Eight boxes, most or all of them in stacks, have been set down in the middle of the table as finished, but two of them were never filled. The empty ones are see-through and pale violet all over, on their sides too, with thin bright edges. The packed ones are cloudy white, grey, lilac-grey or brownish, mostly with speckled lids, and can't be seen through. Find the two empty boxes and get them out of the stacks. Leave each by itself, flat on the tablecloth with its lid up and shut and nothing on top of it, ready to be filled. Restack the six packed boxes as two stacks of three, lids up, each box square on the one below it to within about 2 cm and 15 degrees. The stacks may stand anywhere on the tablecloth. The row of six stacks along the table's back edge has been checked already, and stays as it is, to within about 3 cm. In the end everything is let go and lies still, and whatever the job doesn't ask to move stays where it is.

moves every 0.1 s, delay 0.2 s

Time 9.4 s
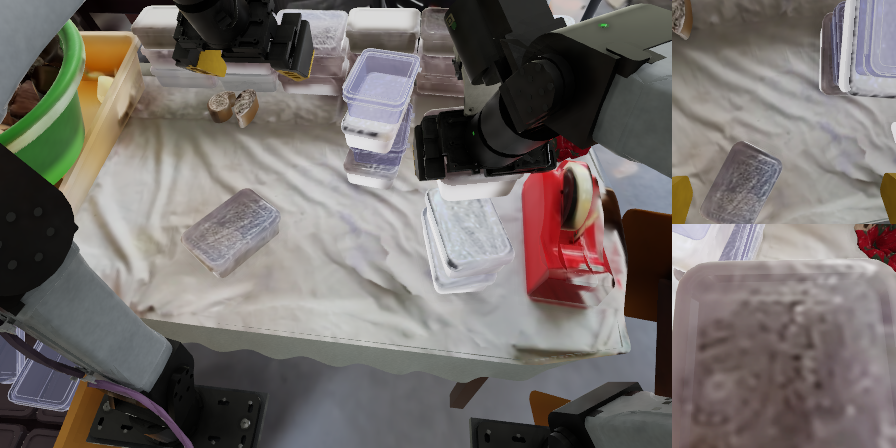C555 R534595338498583555600498507083 L472579363519592535596490474093

R504508490507495503490 L532506516499503495500
R500504497508496504490 L532508516498503495500
R498505503509497504490 L533507517498503495500
R499511503508498504490 L539508520498504495500
R499507503507498503490 L533508515498503496500
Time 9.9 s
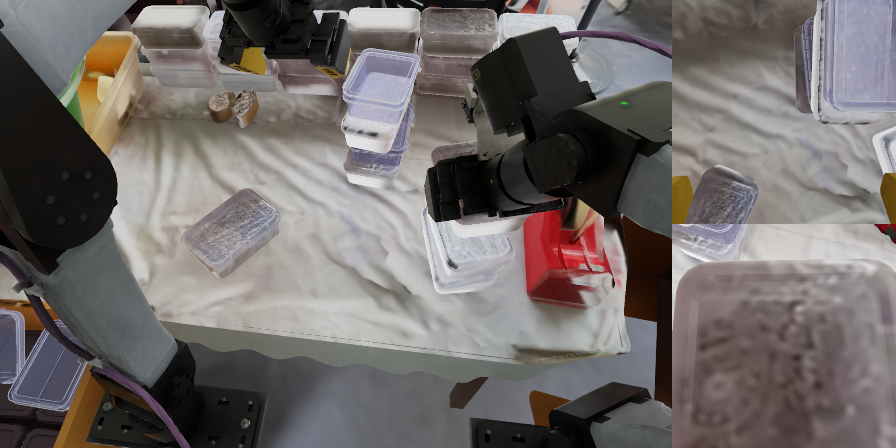C555 R537607331495584554599498512083 L486583371525591532594485468093

R497501506508498503490 L528508512498502496500
R496497509509499504490 L524505510499501497500
R496498509509499504490 L524503511499501497500
R497497508508500504490 L522505509499501497500
R497495508508500503490 L519506507498501498500
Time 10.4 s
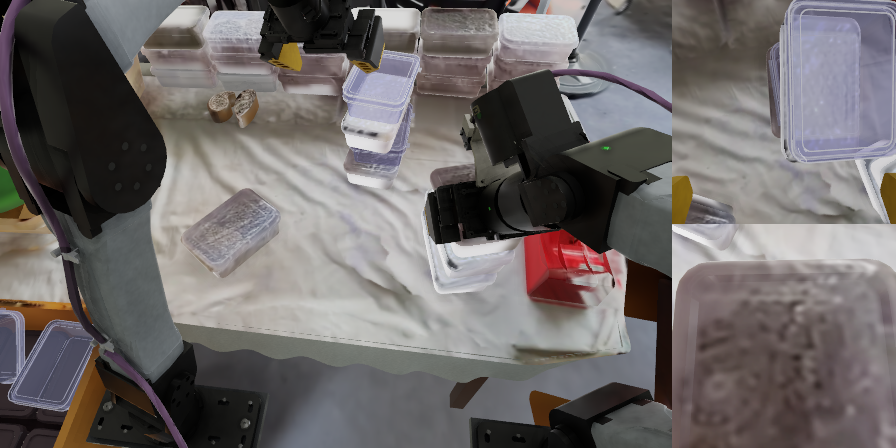C555 R538613330494584554599498514083 L496586376529591530592482465093

R498494507507500503490 L513505504
R498495505506500502490 L512503503
R499497504505500502490 L511503502
R499498503505500502490 L512504502
R499499502504500502490 L512505503
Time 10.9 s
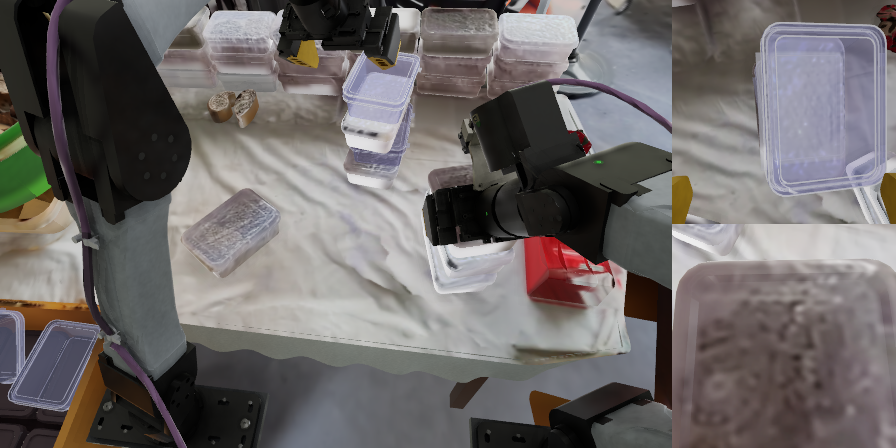C555 R537614332493582557599499514083 L499587379530590530592481465093

R500500501503500501490 L512507502
R500500501503500501490 L509505501
L507504499
L504503498
L504503498
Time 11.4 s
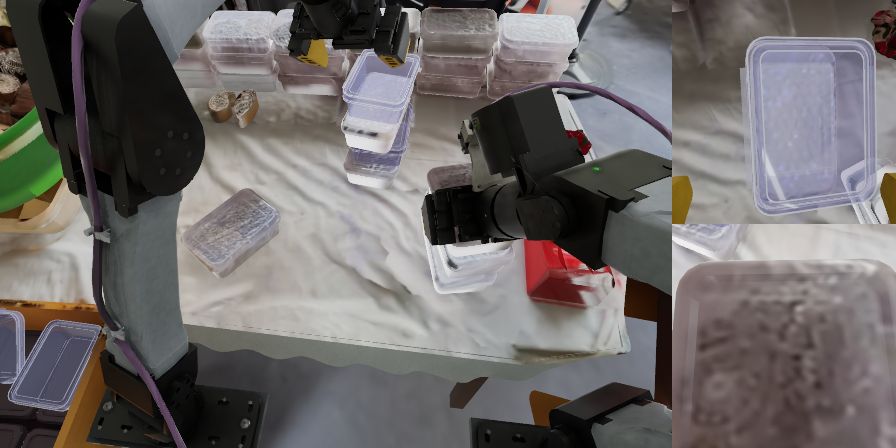C555 R537614332492581559599499514083 L502588380530590530592481465093

L504502498
L503503498
L503503498
L501503498
L500502499
